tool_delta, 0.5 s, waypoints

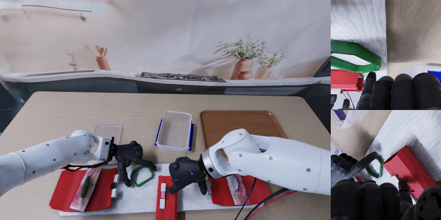R 64 612 257, 14 99 9, 99 -13 -4, 92, tips -45 -95 208, -35 -213 200, -10 -146 111, 0 -145 100, 18 -139 91. L -103 680 313, 36 75 -55, 84 -2 54, 87, tips -22 90 211, -13 200 208, -2 137 116, 12 137 103, 26 136 94. Camera 698, 0 72 69, 100 0 0

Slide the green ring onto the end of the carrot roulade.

R500500500500500500502t501500500i500500500 L508499504499485499503t500500500i500500500l500500500
